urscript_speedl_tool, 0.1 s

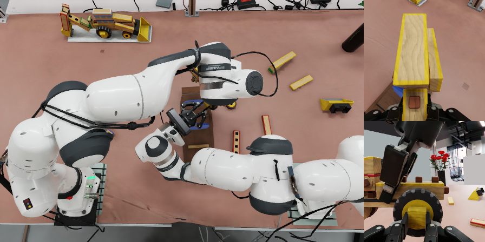R 79 887 364, 79 0 62, 61 13 -78, 28. L 90 853 444, -29 85 44, 80 -4 60, 32. Camera 1057, -2 95 31, 100 3 0

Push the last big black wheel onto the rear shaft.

speedl(in_tool([-0.001, 0.001, -0.010, 0.00, 0.00, 0.03]), a=5) # right
rq_move(255) # right
speedl(in_tool([0.002, 0.018, -0.008, -0.04, -0.01, -0.02]), a=5) # left
rq_move(255) # left
